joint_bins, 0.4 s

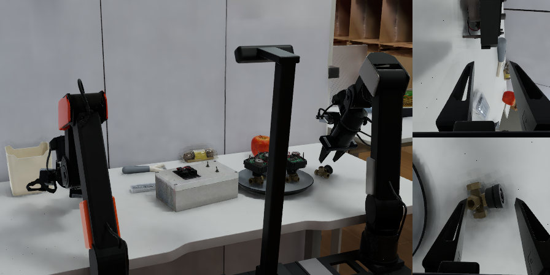R joints -19 97 -52 16 14 -17, 332 -404 55, 53 6 -85, 4 -100 -4, 49. L joints 4 115 -31 -60 -27 -78, 443 295 49, 85 -37 -38, 33 -18 93, 36. Camera -902 494 528, 89 -36 -26, -38 -93 0

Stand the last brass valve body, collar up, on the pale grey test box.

129 148 86 173 123 179 128 128 128 128 128 128 128 100
